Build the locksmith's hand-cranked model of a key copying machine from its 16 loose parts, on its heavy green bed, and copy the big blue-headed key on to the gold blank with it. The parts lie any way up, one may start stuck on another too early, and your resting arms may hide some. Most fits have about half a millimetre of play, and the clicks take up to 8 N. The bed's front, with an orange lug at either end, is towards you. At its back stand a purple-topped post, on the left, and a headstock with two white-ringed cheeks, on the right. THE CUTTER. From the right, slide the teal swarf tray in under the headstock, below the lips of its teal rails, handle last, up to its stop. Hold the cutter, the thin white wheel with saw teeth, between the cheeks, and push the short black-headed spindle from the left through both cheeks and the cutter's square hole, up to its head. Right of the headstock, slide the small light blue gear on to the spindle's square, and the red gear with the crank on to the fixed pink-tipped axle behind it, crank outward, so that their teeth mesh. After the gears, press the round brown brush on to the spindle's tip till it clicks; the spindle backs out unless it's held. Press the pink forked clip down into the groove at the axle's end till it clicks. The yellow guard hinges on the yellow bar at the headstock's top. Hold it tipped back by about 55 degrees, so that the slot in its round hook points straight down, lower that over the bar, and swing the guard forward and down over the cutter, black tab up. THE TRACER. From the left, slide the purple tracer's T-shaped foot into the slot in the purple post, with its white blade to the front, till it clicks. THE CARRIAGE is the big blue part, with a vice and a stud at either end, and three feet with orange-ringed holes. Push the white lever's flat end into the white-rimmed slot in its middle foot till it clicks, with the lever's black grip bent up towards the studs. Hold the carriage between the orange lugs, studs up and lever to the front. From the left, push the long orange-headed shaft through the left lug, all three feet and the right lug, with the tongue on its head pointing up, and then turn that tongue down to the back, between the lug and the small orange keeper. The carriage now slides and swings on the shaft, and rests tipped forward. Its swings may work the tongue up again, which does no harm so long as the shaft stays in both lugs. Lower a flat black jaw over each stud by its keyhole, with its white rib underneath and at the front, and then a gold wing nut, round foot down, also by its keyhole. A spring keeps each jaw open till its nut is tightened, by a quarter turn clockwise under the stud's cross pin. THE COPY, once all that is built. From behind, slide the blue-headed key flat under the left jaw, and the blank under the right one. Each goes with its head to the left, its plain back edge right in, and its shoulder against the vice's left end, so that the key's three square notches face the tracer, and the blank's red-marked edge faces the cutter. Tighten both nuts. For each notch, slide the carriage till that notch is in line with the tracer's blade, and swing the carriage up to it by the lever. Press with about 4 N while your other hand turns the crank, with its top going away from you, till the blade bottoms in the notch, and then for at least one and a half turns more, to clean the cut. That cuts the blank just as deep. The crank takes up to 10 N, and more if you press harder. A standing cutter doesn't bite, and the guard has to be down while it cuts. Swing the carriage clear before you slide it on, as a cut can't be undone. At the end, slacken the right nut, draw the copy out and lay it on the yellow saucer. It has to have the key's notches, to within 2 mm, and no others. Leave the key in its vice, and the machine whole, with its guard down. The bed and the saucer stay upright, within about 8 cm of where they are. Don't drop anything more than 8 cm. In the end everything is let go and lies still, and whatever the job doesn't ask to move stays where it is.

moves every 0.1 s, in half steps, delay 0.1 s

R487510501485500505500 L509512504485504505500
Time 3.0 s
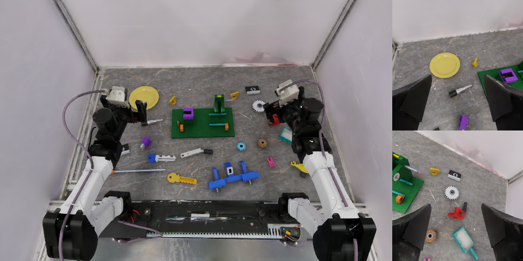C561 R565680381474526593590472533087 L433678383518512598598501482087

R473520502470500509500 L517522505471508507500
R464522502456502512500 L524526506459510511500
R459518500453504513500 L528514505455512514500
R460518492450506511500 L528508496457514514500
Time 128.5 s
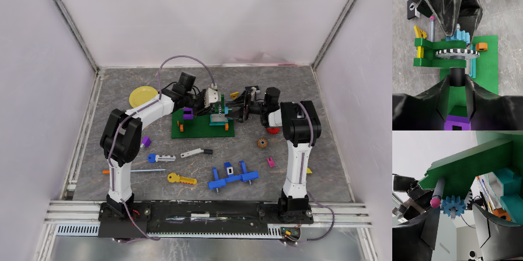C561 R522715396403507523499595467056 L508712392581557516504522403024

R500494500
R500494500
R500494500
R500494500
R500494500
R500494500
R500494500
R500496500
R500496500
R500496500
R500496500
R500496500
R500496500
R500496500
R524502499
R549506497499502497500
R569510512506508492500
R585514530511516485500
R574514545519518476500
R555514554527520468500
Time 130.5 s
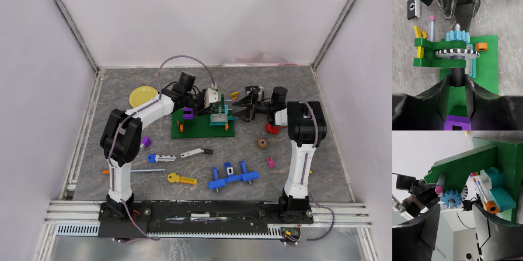C561 R531717398404510528502596472056 L508712392581557516504522403024

R542520555527518462500
R539528551527518457500
R546534546525516452500
R553534540522516448500
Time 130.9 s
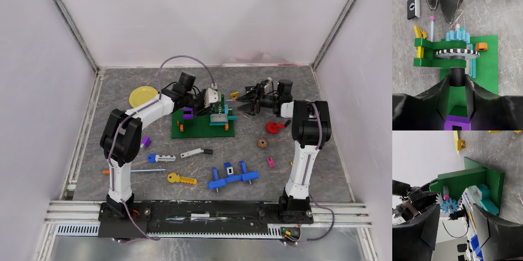C561 R536718406409519537516598487056 L508712392581557516504522403024

R557532529521512446500
R560528523520508443500
R563524511518502442500
R566524504516498442500
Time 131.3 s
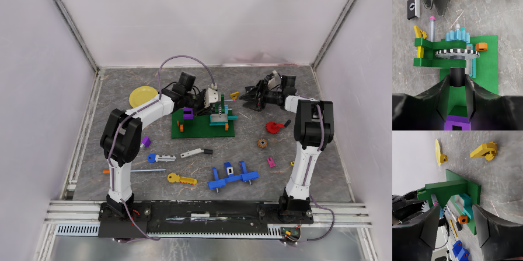C561 R542721412417534544538593499056 L508712392581557516504522403024

R569522492513492443500
R572520485512490442500
R571516476509484443500
R572512468506482444500
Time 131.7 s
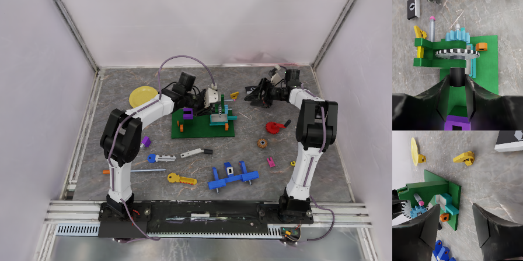C561 R550723413426550545560579510056 L508712392581557516504522403024

R562508461504476445500
R556508456502474444500
R544510452501470446500
R534512449499470447500
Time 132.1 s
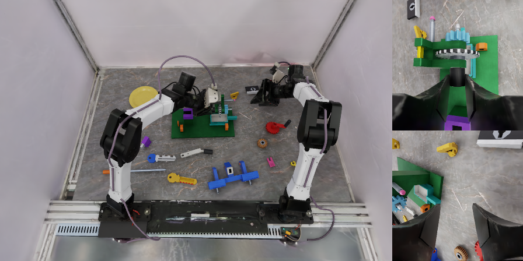C561 R558724410436565541576562521056 L508712392581557516504522403024

R522514448498466449500
R514514452495466450500
R507512453497462451500
R509510454496462453500
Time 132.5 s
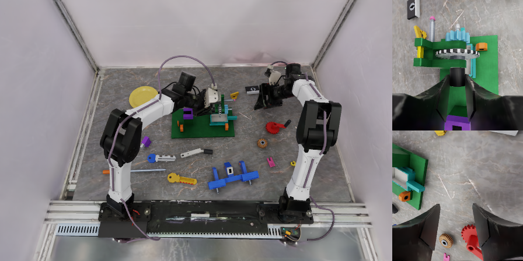C561 R561727405446578533583543534056 L508712392581557516504522403024

R516504452496460453500
R520500454494460454500
R521494455494460454500
R522492453493460456500
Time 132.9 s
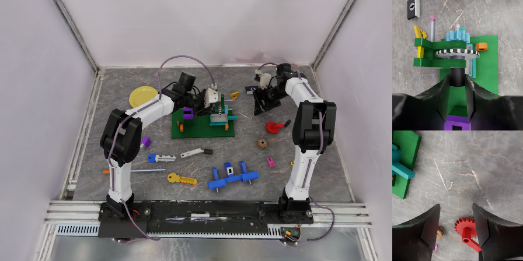C561 R561728401458587524582526551056 L508712392581557516504522403024

R523490451491458455500
R525488452490458457500
R527482453490456457500
R528480453489456459500
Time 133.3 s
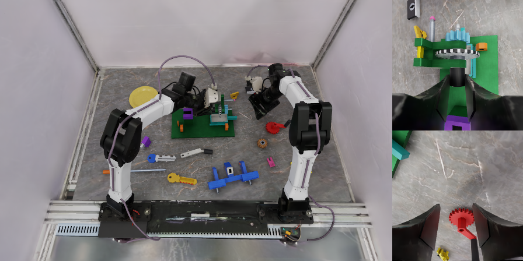C561 R562728396471594516573512567056 L508712392581557516504522403024

R529476452488456458500
R530472454487456460500
R531470457485454459500
R531466457485454459500
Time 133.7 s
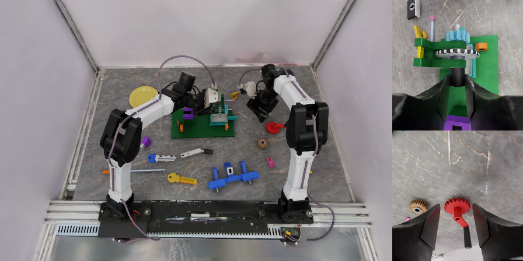C561 R564726393484598509558502581056 L508712392581557516504522403024

R532464459485454459500
R531462457482454460500
R531460459482454460500
R531460463481454462500
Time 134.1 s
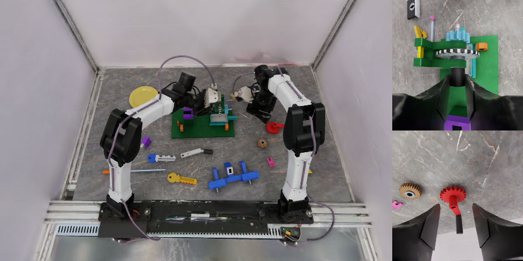C561 R566723390499600504539497592056 L508712392581557516504522403024

R533478468483464469500
R533494473487476475500
R534506475489486480500
R530510476489490485500
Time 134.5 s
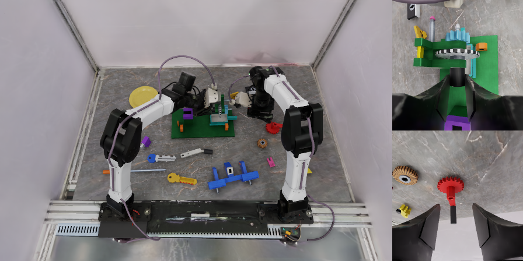C561 R568721389509600501522497597056 L508712392581557516504522403024

R525514478492494488500
R521512481493498491500
R521516481494500493500
R520514483494500493500
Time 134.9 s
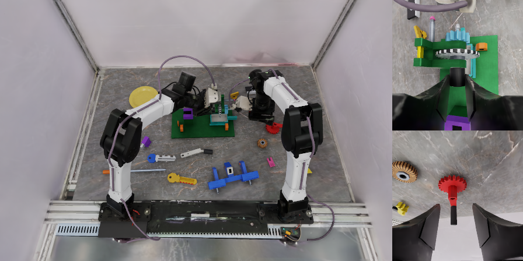C561 R569723387512599499518499598056 L508712392581557516504522403024

R520514483494502493500
R520508483494502493500
R520504483494502493500
R521502481492502492500
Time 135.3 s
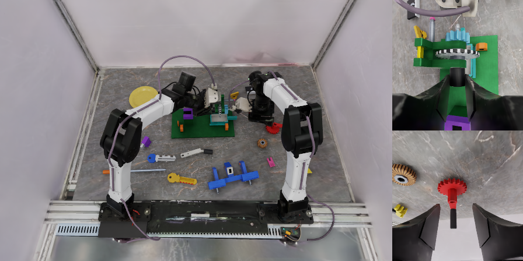C561 R569725387512599500517498598056 L508712392581557516504522403024

R521500481492504492500
R519500480492504492500
R521500481492504492500
R519500482494504493500
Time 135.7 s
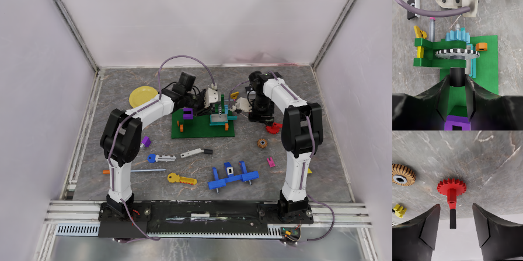C561 R570725387512599500517498599056 L508712392581557516504522403024

R515500485495504496500
R508500486
R502496490
R499496493
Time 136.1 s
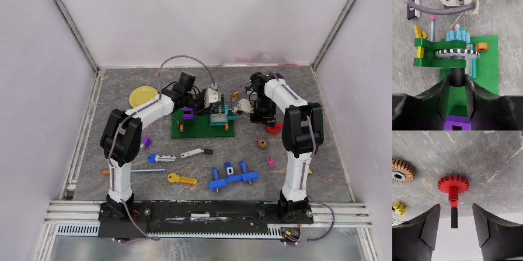C561 R572726386515599498518499598056 L508712392581557516504522403024

R498498495
hold
hold
hold
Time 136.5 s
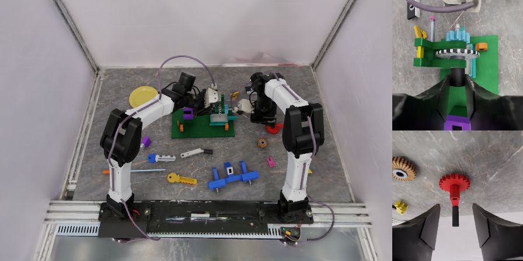C561 R572725385515599498518500598056 L508712392581557516504522403024

hold
hold
R505518498500498500485
R512530497500498500485
R516538498500498500489
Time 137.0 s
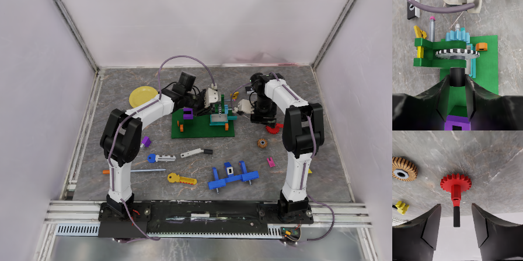C561 R572726384515599496519501598048 L508712392581557516504522403024

R513526510
R514520519508498501500
R511520520508496501500
R510522517506496502500
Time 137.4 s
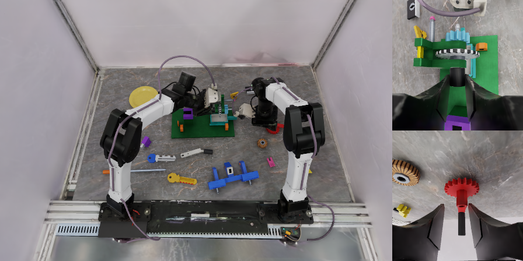C561 R574730382515599494520503598042 L508712392581557516504522403024

R510518517506494502500
R510516517506494502500
R509520515504494502500
R509522515504494502500
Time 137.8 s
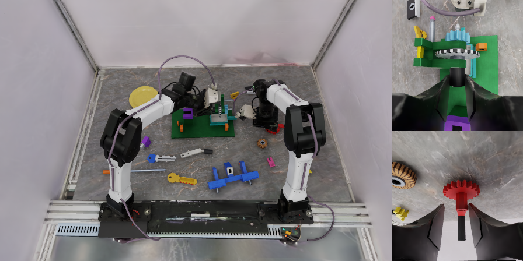C561 R575732382515599495520502598042 L508712392581557516504522403024

R509520515504494502500
R506516516504494502500
R505512515504494502500
R502510516504496502500
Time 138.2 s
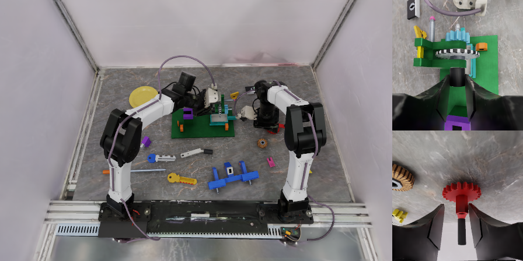C561 R576734382515599495520502598042 L508712392581557516504522403024

R503510514
R503510514
R502508512
R501508507
